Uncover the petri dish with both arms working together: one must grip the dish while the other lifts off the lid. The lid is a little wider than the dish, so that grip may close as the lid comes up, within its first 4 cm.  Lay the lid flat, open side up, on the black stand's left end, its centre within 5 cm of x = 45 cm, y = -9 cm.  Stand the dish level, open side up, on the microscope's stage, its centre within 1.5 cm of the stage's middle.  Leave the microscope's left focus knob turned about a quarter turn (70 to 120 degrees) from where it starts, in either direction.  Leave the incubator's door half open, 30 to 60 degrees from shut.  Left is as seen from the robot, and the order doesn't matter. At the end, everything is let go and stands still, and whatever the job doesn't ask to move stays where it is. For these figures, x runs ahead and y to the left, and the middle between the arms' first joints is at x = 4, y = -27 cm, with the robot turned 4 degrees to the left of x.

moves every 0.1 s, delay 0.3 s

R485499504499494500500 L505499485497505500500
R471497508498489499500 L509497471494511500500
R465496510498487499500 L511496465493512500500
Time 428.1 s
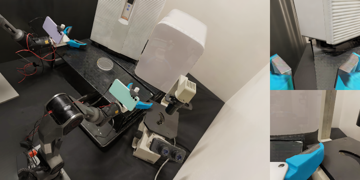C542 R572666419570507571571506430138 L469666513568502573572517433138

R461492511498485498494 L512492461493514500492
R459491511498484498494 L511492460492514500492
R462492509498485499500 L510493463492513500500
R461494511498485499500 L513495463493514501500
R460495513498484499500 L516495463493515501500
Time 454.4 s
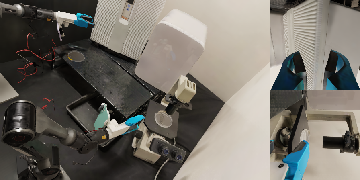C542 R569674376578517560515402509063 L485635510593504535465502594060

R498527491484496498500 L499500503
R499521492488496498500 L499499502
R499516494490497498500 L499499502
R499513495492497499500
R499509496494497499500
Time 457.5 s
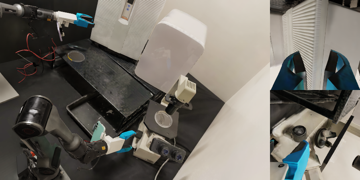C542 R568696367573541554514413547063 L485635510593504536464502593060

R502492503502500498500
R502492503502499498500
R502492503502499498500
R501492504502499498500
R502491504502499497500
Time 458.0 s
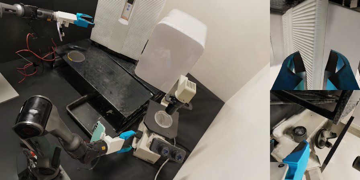C542 R568696367573541554515413547063 L485635510593504536464502593060

R502491503502500497500
R510491512503498498500 L508500498
R518491521504496498500 L516500496
R523494526503494499500 L519500495
R526494527502494499500 L519501496
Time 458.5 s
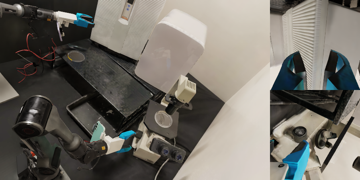C542 R568697367573542554515413547063 L485636510593504536464502593060

R523494525503494500500 L515503498
R520495522503495500500 L515504498
R514496517502497500500 L513505493
R509496514502497500500 L511506489
R506495509502498499495 L509507480
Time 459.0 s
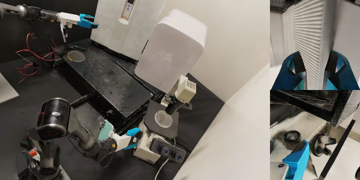C542 R577699375568544559515413547063 L490634509593503537462502593060

R504493506502499499495 L507507473
R503492505501499498490 L505507460500503501500
R503491506502499498490 L504504449501505501500
R503491506502498498490 L505504443501505501500
R503490506502498497490 L507503441501505500500
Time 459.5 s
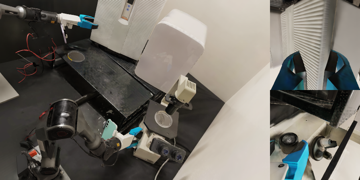C542 R578700377566545560516413547054 L490634506591504541459502591060

R502492505502499497490 L509502441501505500500
R502493504502499497490 L510502441501505500500
R502495503494501498490 L511501442501505500500
R502496503487504499495 L510502446501504500500
R502497502481505500495 L510502450
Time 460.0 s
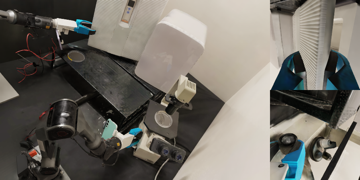C542 R578700377566544561515413547039 L490635488592505540460501592060

R502498501479504501495 L509503454
R502499501478502503505 L510504456
R502500501477501504500 L511504458
R502500500478499505500 L513504460
R502501500478498507500 L514504461
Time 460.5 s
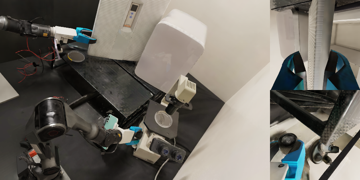C542 R578700377568558545520427565039 L494634467593505537463501593060

R501501501480496510500 L511504470
R501502501480495512500 L508504479
R500502501483495514500 L498504487
R500502500484494515500 L491503490
R500502500486494517500 L482502490
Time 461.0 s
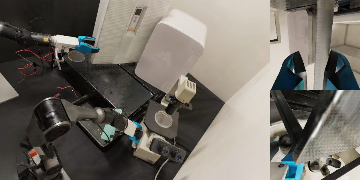C542 R578700377559577525525453585039 L500634451593505535464502593060

R500503500488494518500 L477502488
R500503500493496512500 L470504484501500500507
R500502500497498506500 L465505481501500501507
R501502501499499502528 L466505483502500501506
R501502501500499501528 L470505486
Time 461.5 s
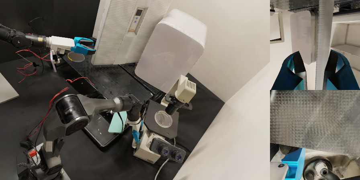C542 R577700377538592512527476593039 L492633445594504535465502594065

R503500501504501494516 L481505492
R505496503508503486500 L491506497
R507493505513504481500 L497506500
R510489507516505479500 L498506501
R509488507518504481500 L498505501
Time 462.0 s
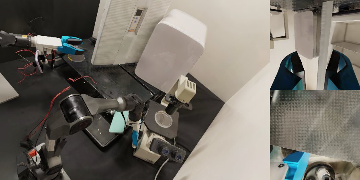C542 R576703375541590513528474593066 L483633440594503535465502594069

R508487507520504482500 L499505501
R508486507522503484500 L499505501
R508485507524503486500 L499505501
R507485506525502488500 L499505501
R506484506525501490500 L499505501
